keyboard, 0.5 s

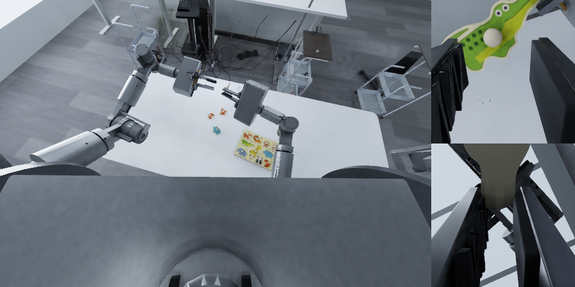R 54 482 451, -79 11 60, -18 90 -39, 11. L -3 497 508, 95 5 -31, -31 30 -90, 28. Base. Head 0 68. Camera 765, 2 92 39, 100 -2 0

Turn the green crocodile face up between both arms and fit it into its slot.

R> x11 L> d16 f3 s2
